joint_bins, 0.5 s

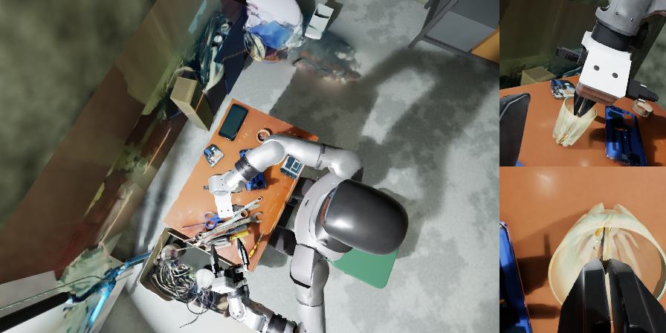R joints -103 -6 99 34 30 29 64, 290 49 71, -1 0 -100, 82 58 -1, 3. L joints 40 61 26 -20 -79 -1 -54, 201 193 191, 65 -76 -1, -71 -62 34, 77. Camera 173 94 933, 9 -19 -98, -90 -44 0

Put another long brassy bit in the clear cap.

133 133 130 137 126 124 127 55 128 128 128 128 128 128 128 245
